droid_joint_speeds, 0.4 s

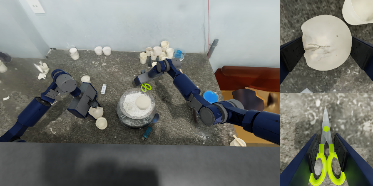R joints -49 109 81 -36 -3 53 -11, 659 -21 19, 41 23 -88, 49 -87 0, 27. L joints -103 -82 127 -105 -26 104 58, 432 242 22, -4 -21 -98, -98 21 0, 71. Torso joints 499. Base. Head 0 57. Camera 120 2 713, 54 -1 -84, 1 -100 2

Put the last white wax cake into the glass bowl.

[0.00, 0.00, 0.00, 0.00, 0.00, 0.00, 0.00, 0.72, 0.00, 0.00, 0.00, 0.00, 0.00, 0.00, 0.00, 0.65, 0.000, 0.000, 0.000, 0.000, 0.00, 0.00]
